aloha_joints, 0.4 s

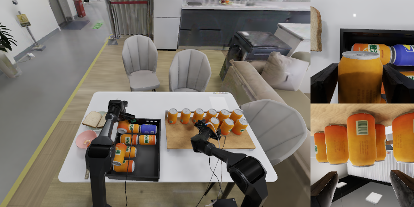R joints 30 105 -62 -90 61 -50, 449 -264 172, 74 -59 -32, 64 77 5, 82. L joints 0 120 -111 -2 68 1, 494 273 148, 30 -1 -95, -5 -100 0, 65. Camera -82 75 895, 70 0 -71, 1 -100 1
[0.007, 2.093, -1.933, -0.032, 1.179, 0.025, 0.78, 0.526, 1.838, -1.086, -1.567, 1.063, -0.881, 0.99]

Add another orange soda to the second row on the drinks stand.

[0.007, 2.088, -1.933, -0.032, 1.166, 0.025, 0.29, 0.534, 1.842, -1.082, -1.567, 1.050, -0.886, 0.99]
